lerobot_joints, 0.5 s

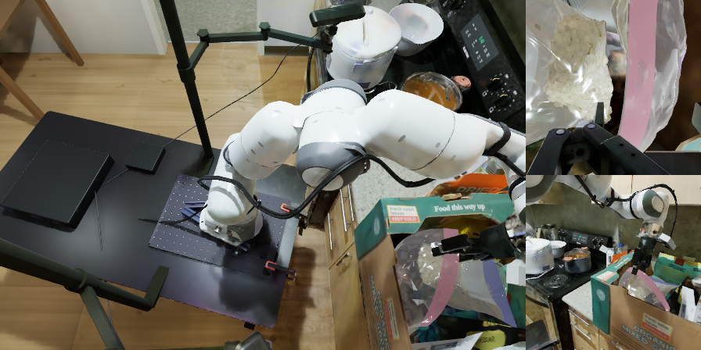R joints 3 24 -6 -85 -5 84 -104, 559 -54 742, -42 -11 -90, -89 -17 43, 81. Camera 161 -354 1513, -12 47 -88, 97 24 0
{"j1.pos": 3.2, "j2.pos": 23.9, "j3.pos": -6.4, "j4.pos": -84.9, "j5.pos": -5.2, "j6.pos": 83.8, "j7.pos": -104.2, "grip.pos": 92}

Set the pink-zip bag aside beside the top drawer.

{"j1.pos": 3.1, "j2.pos": 20.1, "j3.pos": -6.3, "j4.pos": -93.1, "j5.pos": -5.7, "j6.pos": 90.0, "j7.pos": -104.2, "grip.pos": 92}
